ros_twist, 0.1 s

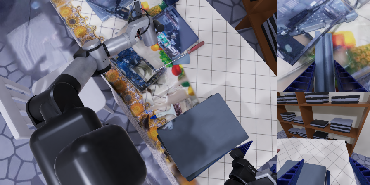R 498 -289 307, 95 17 -26, 18 -98 -1, 103. L 509 548 17, 23 71 -67, 96 -28 3, 43. Camera 170 -7 1012, 11 18 -98, 85 -53 0

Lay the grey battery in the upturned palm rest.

right_twist: {linear: {x: 0.000, y: 0.000, z: 0.000}, angular: {x: 0.00, y: 0.00, z: 0.00}}
right_gripper: {position: 0.103}
left_twist: {linear: {x: 0.000, y: 0.000, z: 0.000}, angular: {x: 0.00, y: 0.00, z: 0.00}}
left_gripper: {position: 0.000}
